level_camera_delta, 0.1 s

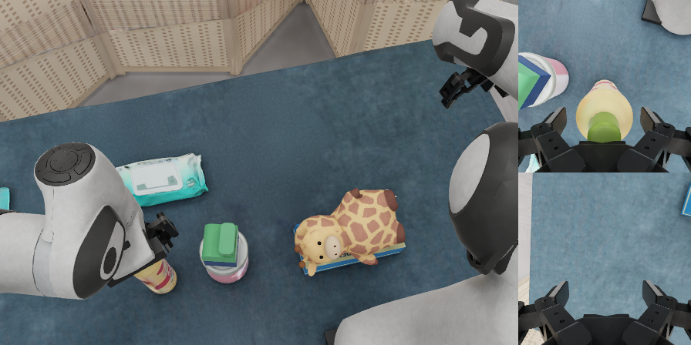R 408 805 511, 0 100 0, -91 0 -43, 85. L -202 829 190, 7 99 -12, -86 0 -51, 85. Camera 1012, 0 92 39, 100 0 0

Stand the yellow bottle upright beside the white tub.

R500500500500500500500 L500497501500500500501
